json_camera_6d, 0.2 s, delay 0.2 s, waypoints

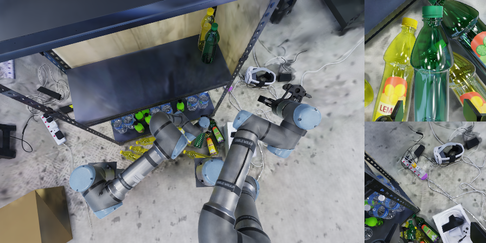R 413 -88 890, 6 -24 97, 92 40 4, 87. L 165 83 1564, 5 26 96, 94 32 -14, 77. Camera 1677, 0 -26 -97
{"right": {"position": [0.413, -0.088, 0.890], "rotation": [0.396, -0.885, -0.246, 0.916, 0.398, 0.043], "gripper": 0.087}, "left": {"position": [0.165, 0.083, 1.564], "rotation": [0.342, -0.912, 0.228, 0.938, 0.317, -0.138], "gripper": 0.077}}

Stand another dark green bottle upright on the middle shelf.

{"right": {"position": [0.414, -0.088, 0.890], "rotation": [0.395, -0.886, -0.244, 0.917, 0.396, 0.048], "gripper": 0.087}, "left": {"position": [0.170, 0.096, 1.612], "rotation": [0.339, -0.913, 0.227, 0.939, 0.316, -0.133], "gripper": 0.078}}
